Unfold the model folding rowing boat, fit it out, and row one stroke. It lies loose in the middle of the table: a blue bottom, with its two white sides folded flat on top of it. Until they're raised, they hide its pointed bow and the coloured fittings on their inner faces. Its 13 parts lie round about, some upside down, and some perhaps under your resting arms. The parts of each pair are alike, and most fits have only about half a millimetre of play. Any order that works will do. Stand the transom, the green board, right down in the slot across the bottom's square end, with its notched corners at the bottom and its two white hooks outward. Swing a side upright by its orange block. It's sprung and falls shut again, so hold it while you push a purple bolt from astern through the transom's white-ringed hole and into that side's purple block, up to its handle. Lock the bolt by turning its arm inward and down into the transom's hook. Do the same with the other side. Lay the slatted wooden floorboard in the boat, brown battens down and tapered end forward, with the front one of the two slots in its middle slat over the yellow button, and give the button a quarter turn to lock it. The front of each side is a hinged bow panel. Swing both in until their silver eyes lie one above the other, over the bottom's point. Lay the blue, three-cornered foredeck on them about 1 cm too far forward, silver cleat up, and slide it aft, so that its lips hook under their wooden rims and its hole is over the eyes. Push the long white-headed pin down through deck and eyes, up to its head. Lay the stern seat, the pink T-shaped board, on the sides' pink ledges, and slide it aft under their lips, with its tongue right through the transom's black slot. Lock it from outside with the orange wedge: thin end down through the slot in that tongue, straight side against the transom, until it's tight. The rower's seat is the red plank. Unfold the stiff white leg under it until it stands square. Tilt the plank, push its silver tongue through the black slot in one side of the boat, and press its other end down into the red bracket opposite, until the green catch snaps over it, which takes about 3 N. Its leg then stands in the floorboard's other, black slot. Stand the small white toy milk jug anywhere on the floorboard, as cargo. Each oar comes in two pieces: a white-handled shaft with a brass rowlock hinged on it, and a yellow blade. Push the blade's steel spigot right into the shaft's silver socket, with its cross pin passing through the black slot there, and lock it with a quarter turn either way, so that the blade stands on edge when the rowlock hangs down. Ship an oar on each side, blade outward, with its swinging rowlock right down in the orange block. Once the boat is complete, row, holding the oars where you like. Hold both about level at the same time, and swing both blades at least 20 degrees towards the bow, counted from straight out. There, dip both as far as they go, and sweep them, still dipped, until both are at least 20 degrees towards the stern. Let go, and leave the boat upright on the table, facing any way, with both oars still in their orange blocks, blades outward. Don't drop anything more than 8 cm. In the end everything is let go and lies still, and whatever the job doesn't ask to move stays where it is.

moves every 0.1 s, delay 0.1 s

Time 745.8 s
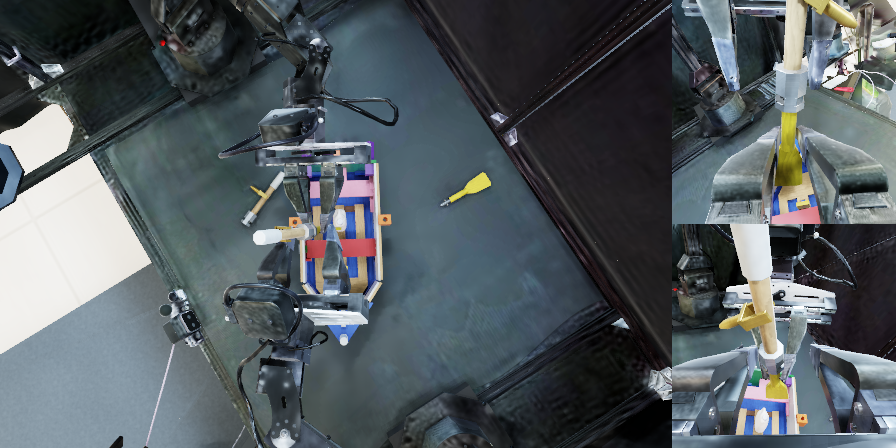C585 R491629260510532594404530500046 L495642258502520402403525503010

R497493498499490499500 L504504502503508502492
R500495499497485498500 L502502501504514502492
R503497500496482498500 L501501501505518503492
R506499501495481497500 L500501500506520503492
R505499500495481497500 L500502501506520503492
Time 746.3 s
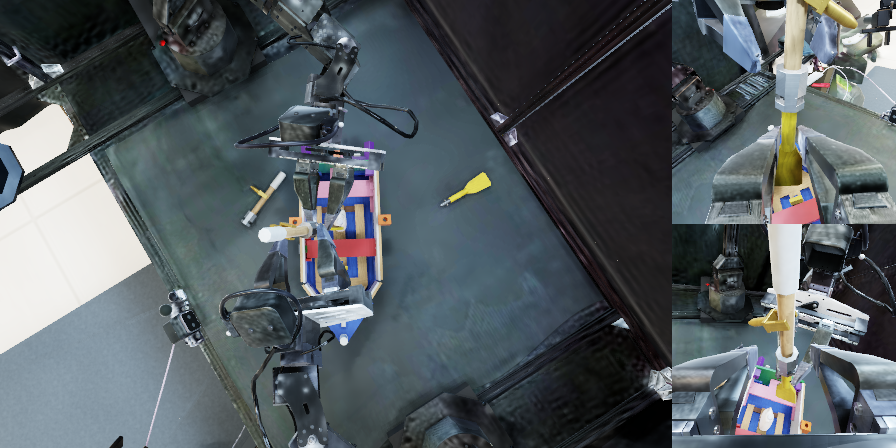C585 R489628259486537592410533473046 L496643258478526406406519527010

R504500499495482498500 L500501501506520503492
R503500500495483499500 L501501501506520503492
R503500500495485500500 L501501501505520503492
R503500500495487500500 L500501501505521503492
R502499500496489501500 L500500502505521503492
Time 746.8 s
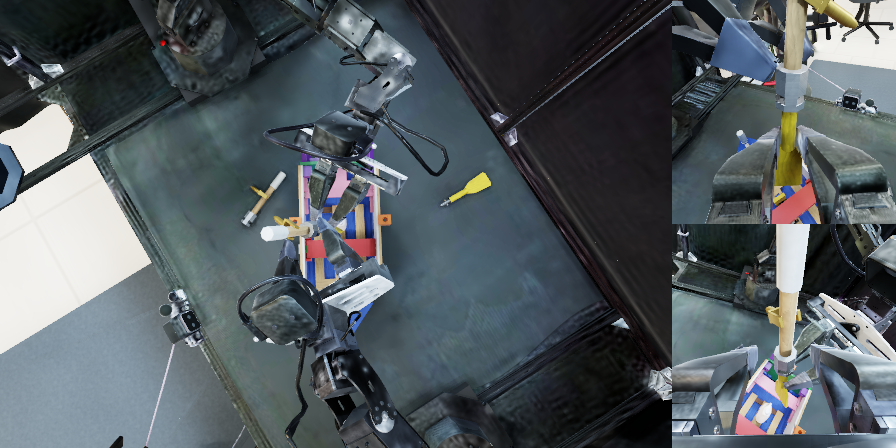C585 R489629259466546582422536448046 L495644258449532420418511556010

R502496501496490502500 L501499502505520503492
R502493501497490502500 L500498501504516502492
R502492501497490502500 L499499500503512502492
R501492501497490503500 L498499499502507501492
R501492501496491503500 L497499498500503500492
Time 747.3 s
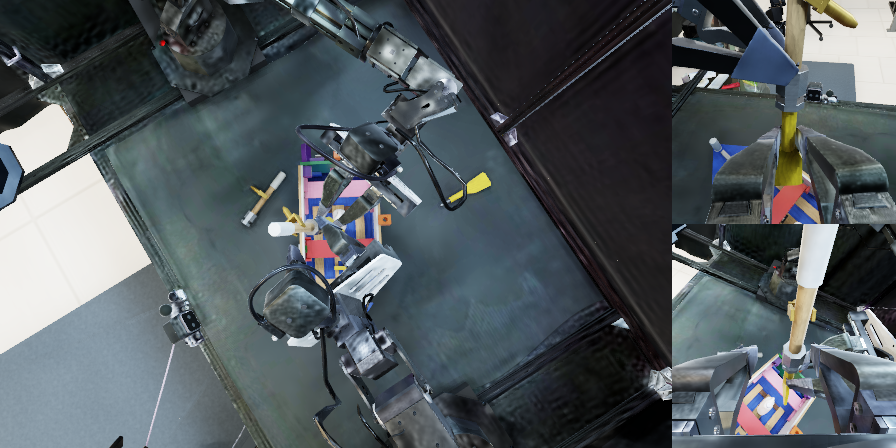C585 R489630258454551573434535434046 L496644259435534432429505571010

R500489502498495504500 L497499498
R498489502498498504500 L497499497
R496487503500499503500 L497499497
R496487503 L496498497
R497487504500500503500 L497498498
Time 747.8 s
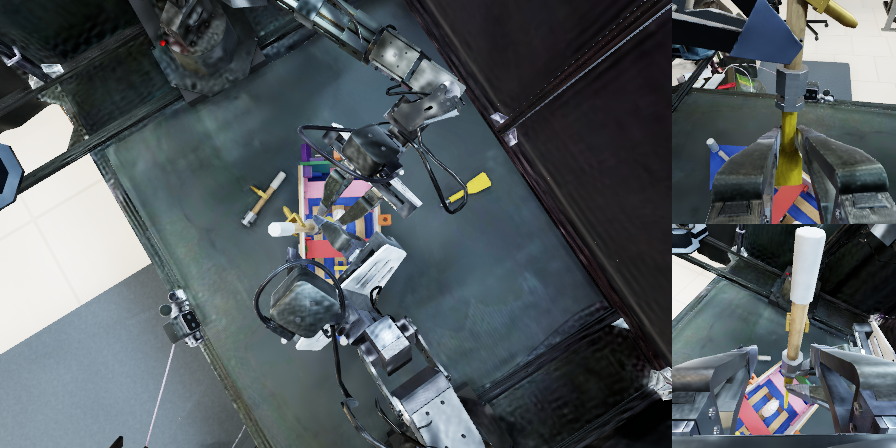C585 R488626258449551569437532430046 L496644259434534433430505571010

R497488503 L498499499
R498491503 L500499500
R497491502501500503500
R497491503501501503500
R496489503501501503500
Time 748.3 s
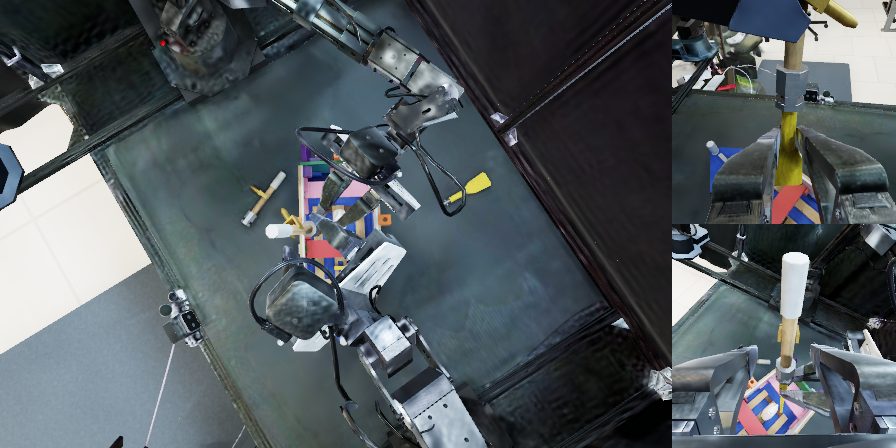C585 R488623258449551569436532430046 L495644258434534433430505571010

R497491503
R496495501
R496496501
R496496501
R497497501
R497498501
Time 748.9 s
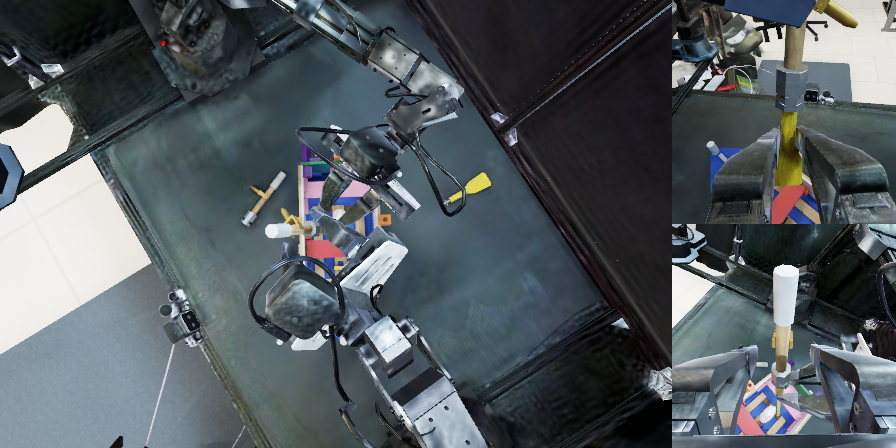C585 R488621259449550570435532430046 L495644258434534433430505571010

R497497500
R498498500
hold
hold
hold
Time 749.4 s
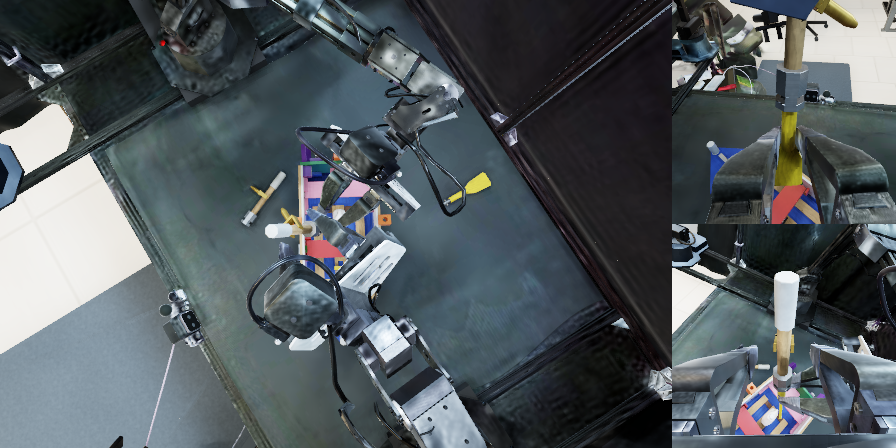C585 R487621259448549570435531430046 L495644258434534433430505571010

hold
R498499502497502499500
R497499504495504498500
R498500503496503498500
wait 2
R502500501
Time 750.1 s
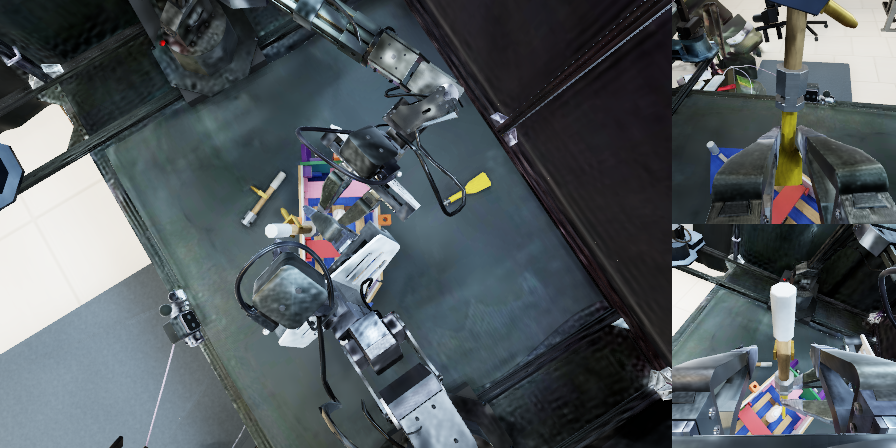C585 R486621260451553569433528431046 L495644258434534433430505571010

hold
hold
hold
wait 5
R500500500500500500460
R500500500500500500460
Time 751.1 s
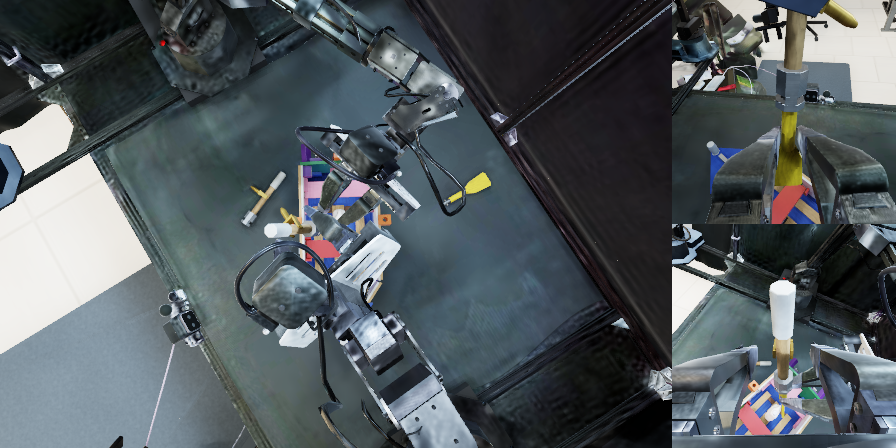C585 R486621260451553569433528431025 L495643258434534433430505571010

R500500500500500500468
R500500500500500500484
R500500500500500500484
R500500500500500500484
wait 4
L500500500500501500524
L500501500500500500524
L500501500501500500518
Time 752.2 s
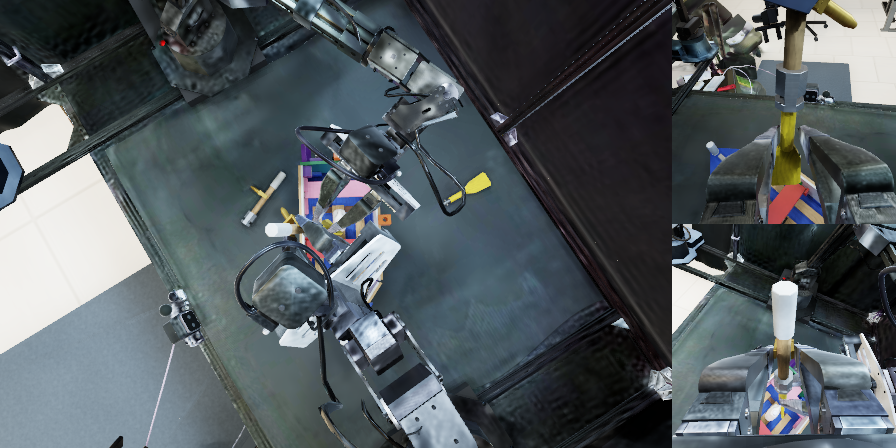C585 R486621260451553569433528431016 L495643258434534433430505572029

hold
hold
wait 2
L505498504
L510495508
R505509502497499497490 L514497515499497500500
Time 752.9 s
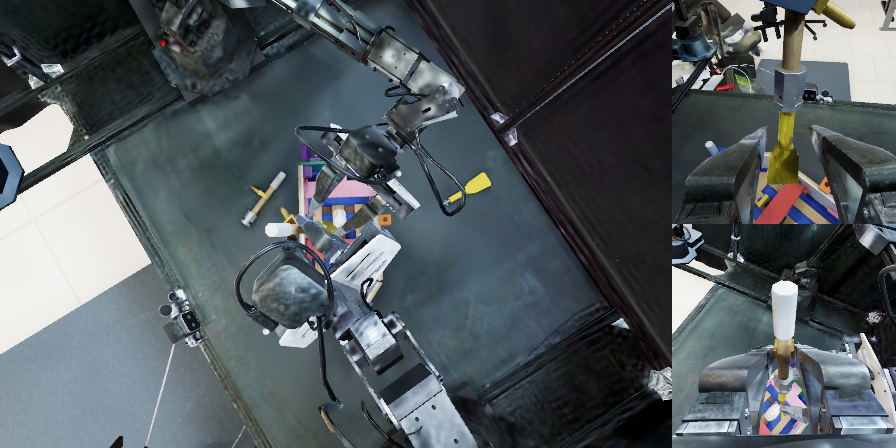C585 R486621260451553569433528431016 L495642259433534434431505572032

R510517504494498494490 L520501520500494501500
R518527506490498490490 L518511523500487502500
R522532508488497488490 L513517523499483502500
R518525506490498491490 L508515516499486501500
R518526506490497491490 L507518516499485502500
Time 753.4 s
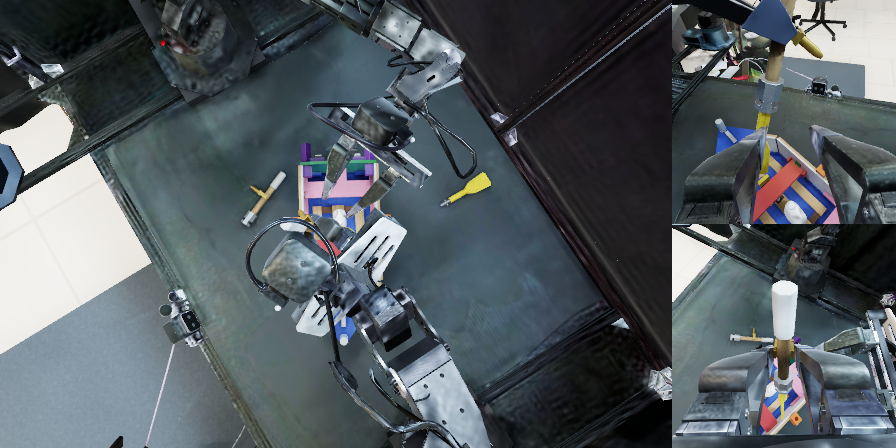C585 R493632262457569558441527424016 L501647267446533423419505559032

R519530506489496489490 L506521517499482503500
R517525505491498491490 L506518515500485502500
R519525505490498491490 L507520516500484503500
R520528506489496489490 L507523517500482503500
R518524505491497491490 L506520515499485502500
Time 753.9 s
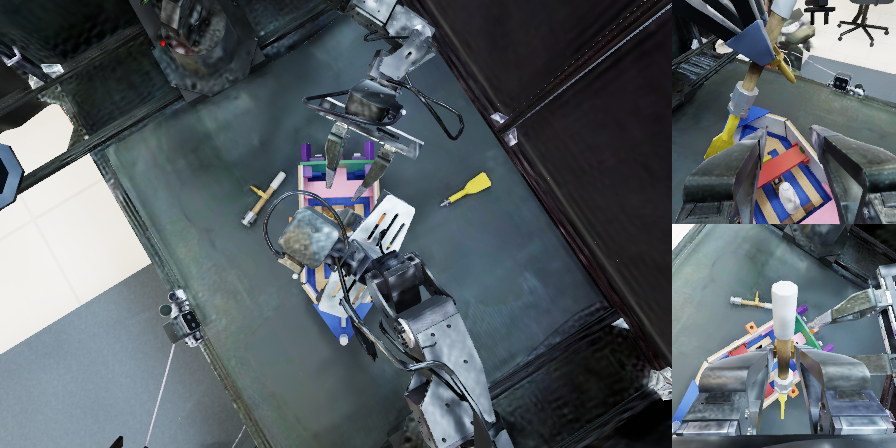C585 R500645264466583544450523417016 L504654274465531412408503538032

R519526505490497491490 L507520517499484502500
R521528505489497489490 L507523518499482503500
R518524505491497491490 L506520516500485503500
R520524505491497490490 L507522517500484504500
R521528505489496489490 L506524518499482503500
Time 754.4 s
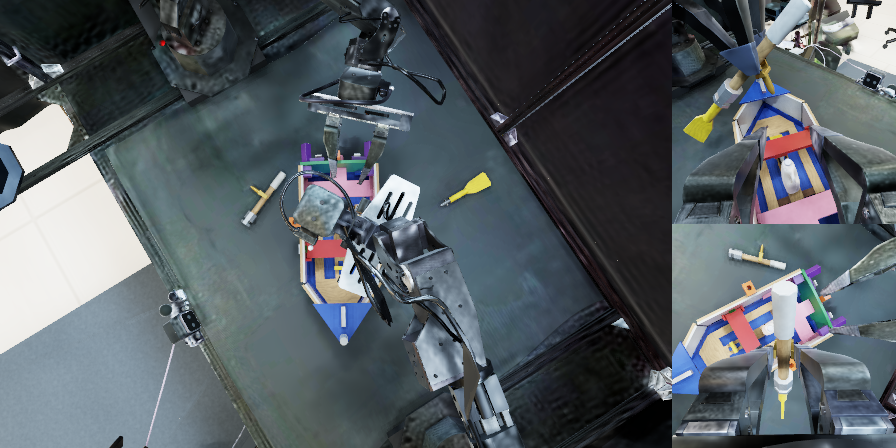C585 R507656265477593529457517411016 L506661280485530406401502516032

R519523504491497491490 L506522516500485503500
R520524504490497490490 L506523518500484503500
R522527505489496489490 L506526519500482504500
R519522504491497491490 L505522516500485504500
R520523504491498490490 L506523517500484504500
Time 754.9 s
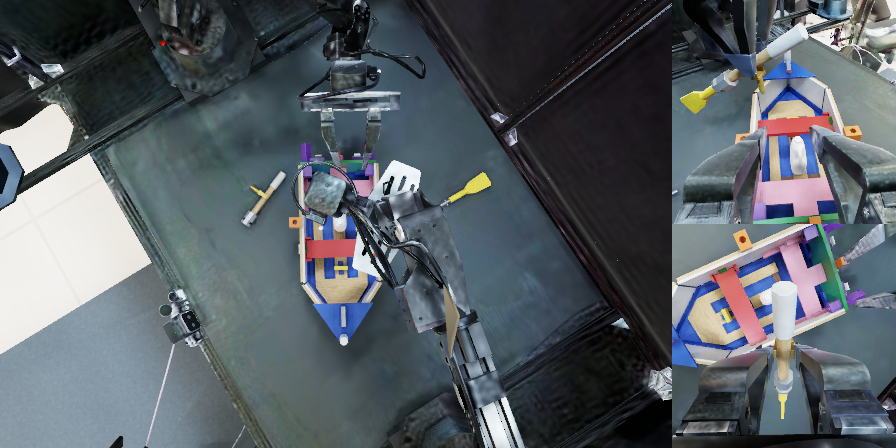C585 R514667267489598514464509407016 L508668287505529404400500494032

R519523504491497490490 L505523517499484503500
R518523502491497491490 L504523517500485503500
R514519501494498494490 L504522516500486504500
R511515501497499496490 L503520515500487504500
R508513501498499498490 L503520514500489504500
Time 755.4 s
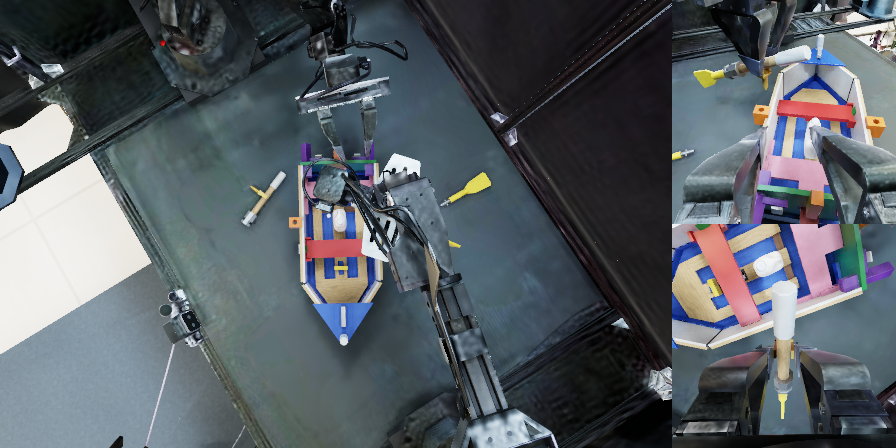C585 R519677269500600504468504405016 L510675293526528408404498473032

R507512500498499498490 L502517512500491503500
R507512498497499498490 L501516510500492503500
R507509497497499498490 L500514508500494503500
R505508496 L499514507500495503500
R505508496 L499514507501495503500
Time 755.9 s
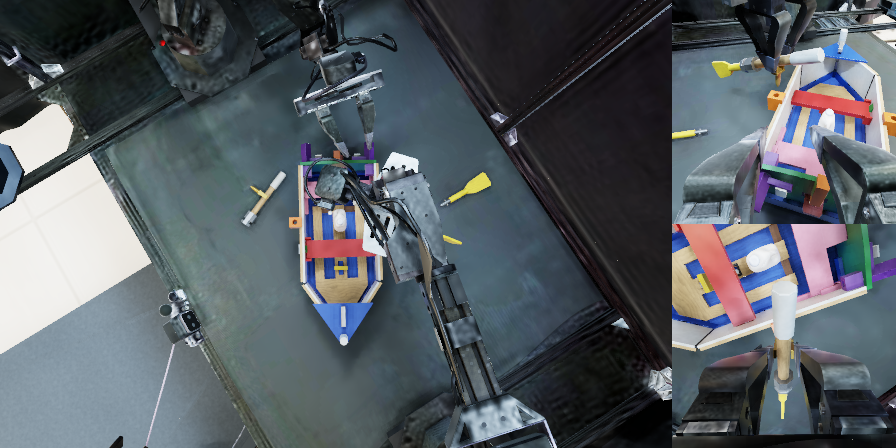C585 R520681270502600503469503405016 L511678296534527410407497464032

R505509496 L500515508501495503500
R504509496 L499515508501495503500
R505506496 L498513506500497503500
R504504496 L498511504500498503500
R505502496 L498510503
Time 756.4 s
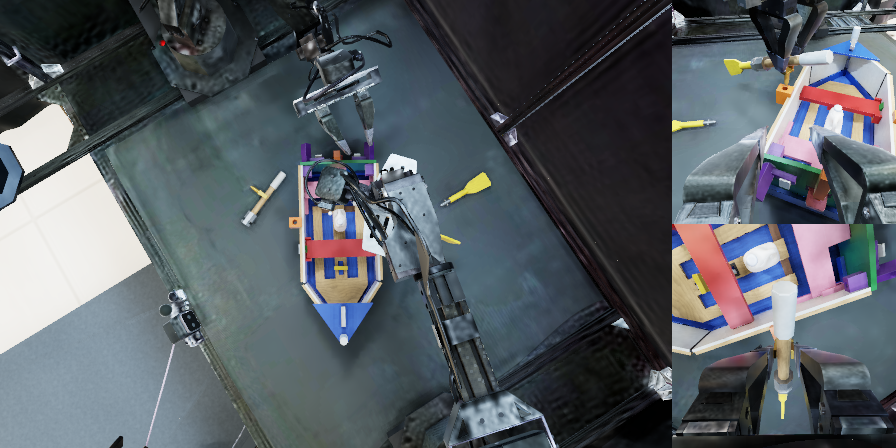C585 R520683270502600503469503405016 L512679297539527412409497459032

R505502495 L497511503
R505502495 L496511502
R504501496 L496510502
R504500497 L498508502
R502499498 L498505501
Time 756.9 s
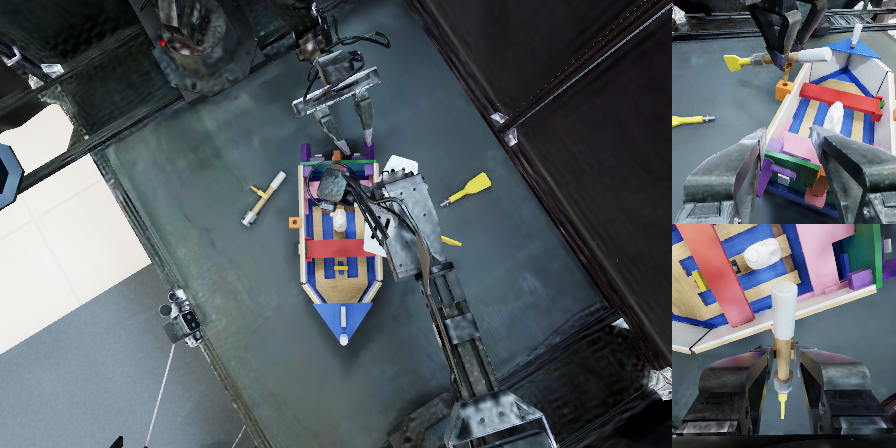C585 R521685269502600501469502405016 L511682298539528412409495458032

R501499498 L499503501
R500497499
R500496500
R500496500
R500497501
R499497501
R499498501
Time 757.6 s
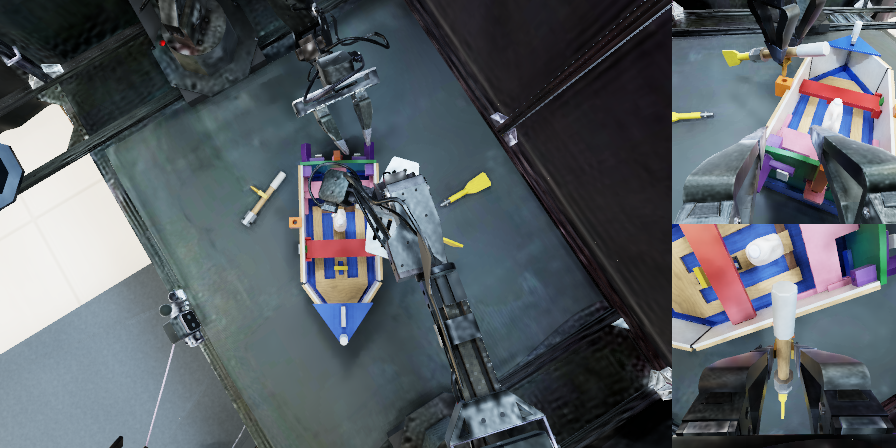C585 R521684268502600501469501405016 L511682298539529412409495458032

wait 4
R499501500501500501490
R500502499
R501503499502500501490
R501504498
R501505498
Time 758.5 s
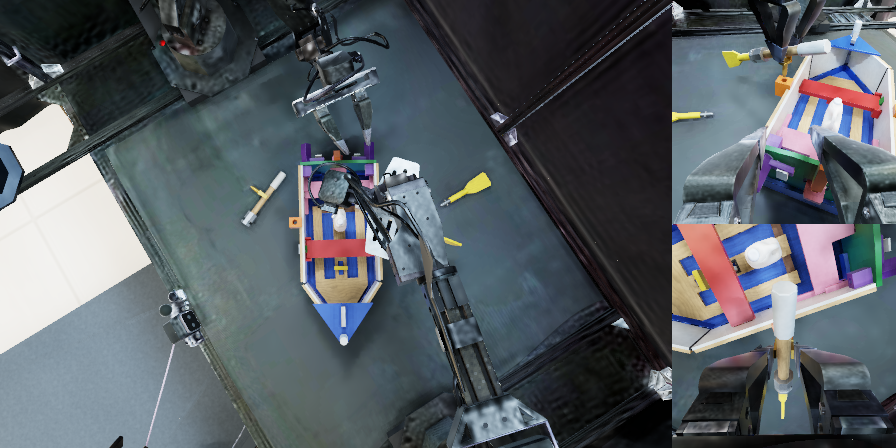C585 R521684269501600504469504405016 L511682298539529412409495458032

R501505499
R501505498
R501505499
R501505499
R501505499
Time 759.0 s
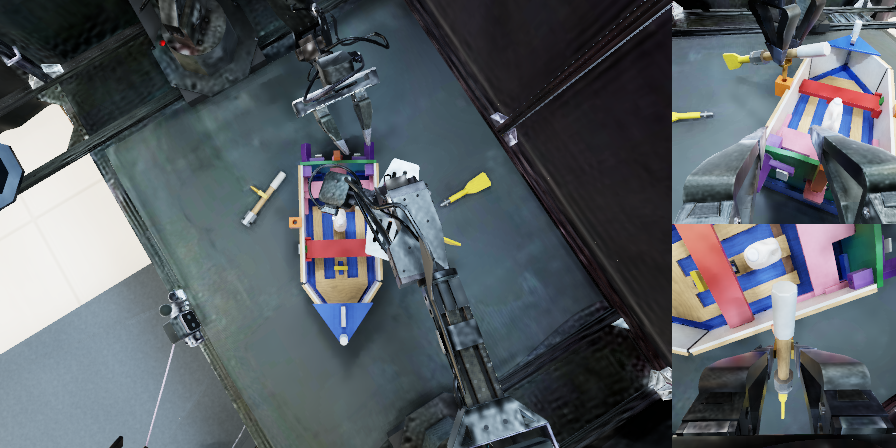C585 R521685269501600504469504405016 L511682298539529412409495458032

R502507498
R502509498
R502508498
R502508498
R502506499
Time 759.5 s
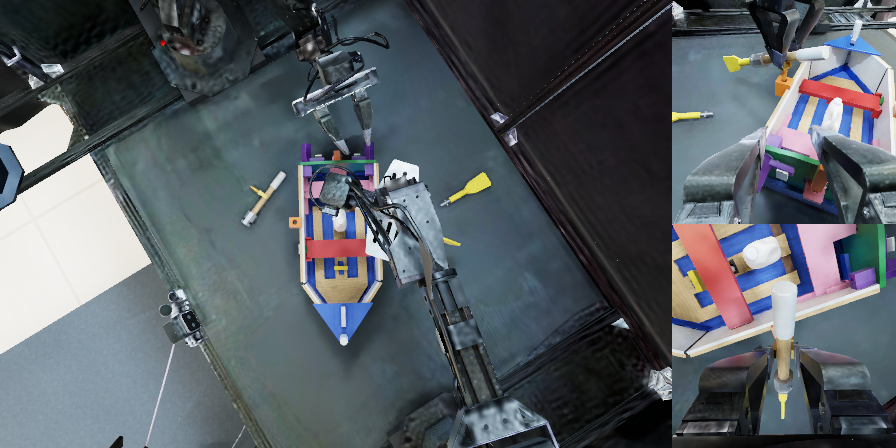C585 R521687269501600504469504405016 L511682298539529412409495458032

R501506499
R501505498
R502505498
R501505499
R502505499
R501504499
R501504499
R500503499
R500502500
R500503500
R500503500
hold
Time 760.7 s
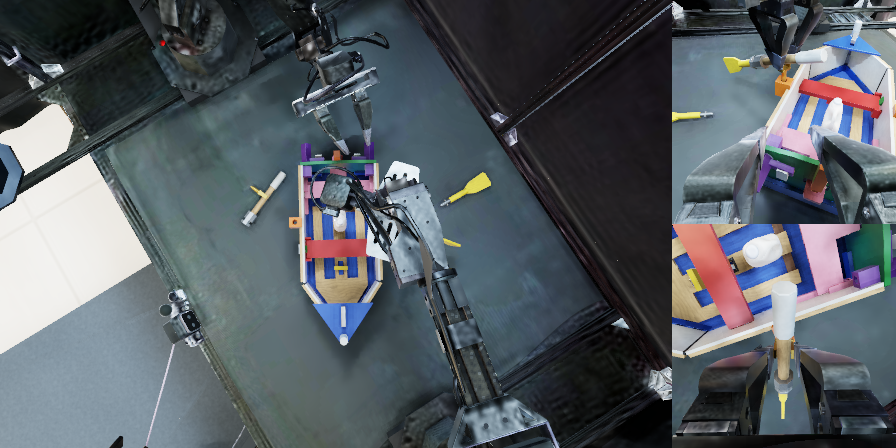C585 R521687268501600504469504405016 L511682298539529412409495458032

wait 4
R500503500
R500506500
R500508500
R500507500
R500508500
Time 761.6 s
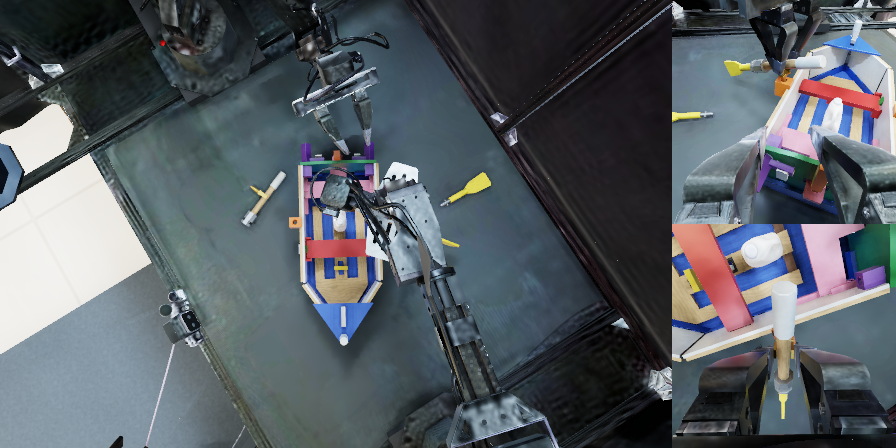C585 R521690268501600503469503405016 L511682298539529412409495458032

R500507500
R501506500
R500505500
R501503500
R500503500
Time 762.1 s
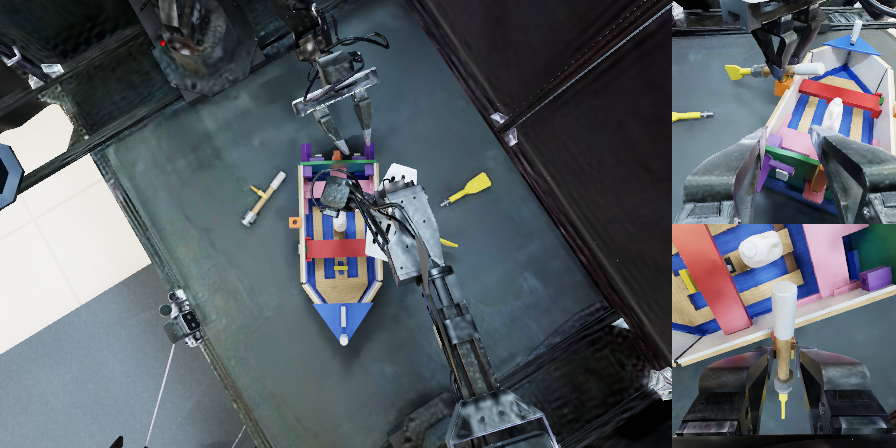C585 R521692268501600504469504405016 L511682298539529412409495458032

R501503500
R500503500
R501503500
R501503500
R501503500
R501503500
R501503500
R501503500
R501503500
R501502500
R501503500
R501503500
R501503500
R500502500 L496501498501497504500
R500501500 L492501496501494508500
R500501500500501500524 L484501492501491513500
R500501500500501500524 L478501489501489516500
R500500500500501500519 L476501489500488517500
L476501489499488517500
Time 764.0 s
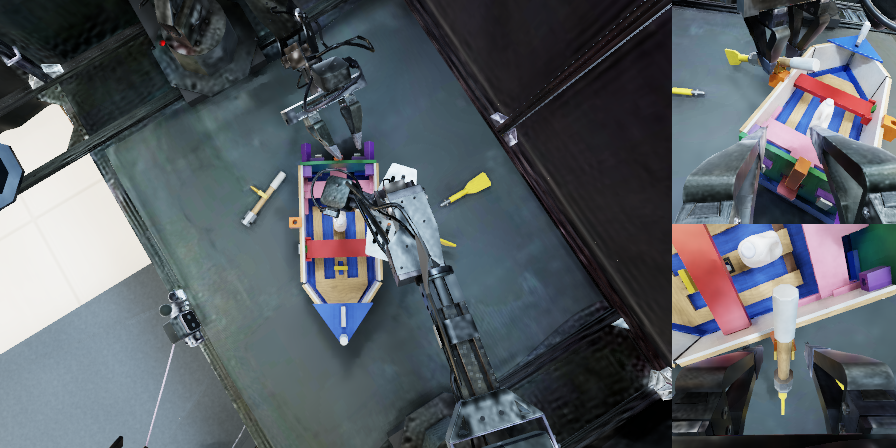C585 R521692268501600504469504405038 L505683296545538419419479445032

L477500491499487518500
L477500490498487519500
L478500491498487519500
L478500490497488518500
R500492500 L479501491497488518500
